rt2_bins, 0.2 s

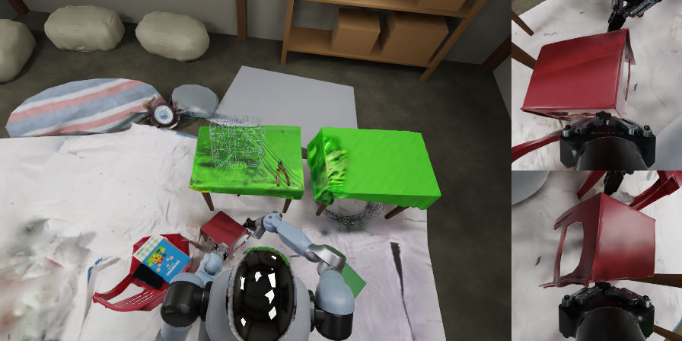R 418 104 253, 14 55 -82, 45 70 55, 0. L 277 207 251, 41 -2 -91, -51 -84 -21, 0. Camera -4 18 1773, 47 2 -88, 7 -100 1

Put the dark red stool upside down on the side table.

0 129 121 147 122 133 128 255 131 120 146 118 129 128 255
